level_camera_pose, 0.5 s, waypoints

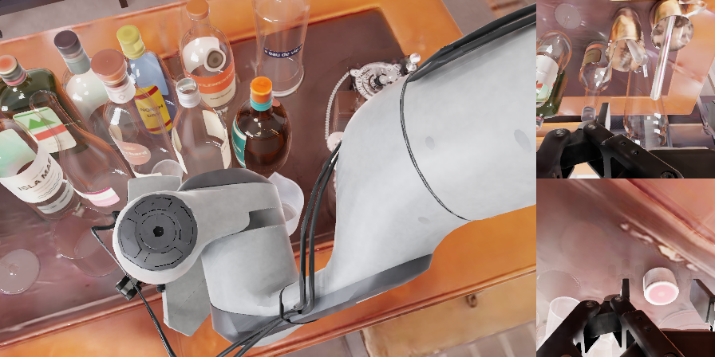R -174 736 203, -22 96 19, -62 1 -78, 58. L -559 373 32, -12 88 46, -96 1 -28, 87. Camera 761, 0 91 42, 100 0 0
R457684301478596519438501422058 L360593258488588546404501472087

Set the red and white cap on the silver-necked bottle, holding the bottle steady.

R455687301477596519437501422054
